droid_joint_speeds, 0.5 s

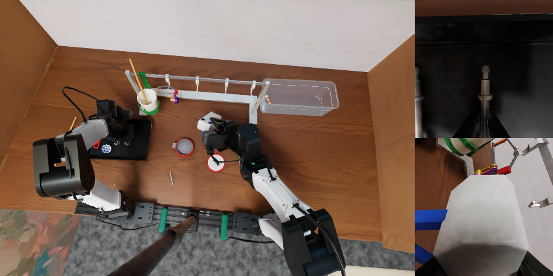R joints 25 75 29 24 -24 -66, 321 -39 182, 62 71 -34, 59 -14 80, 41. L joints 14 98 47 -25 4 11, 310 320 19, 27 0 -96, 4 -100 1, 5. Camera 17 -44 871, 34 2 -94, 10 -100 1

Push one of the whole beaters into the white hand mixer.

[-0.48, -0.42, 0.25, -0.96, -0.40, -0.41, 1.00, 0.01, -0.37, 0.26, -0.52, 0.01, 0.02, 1.00]
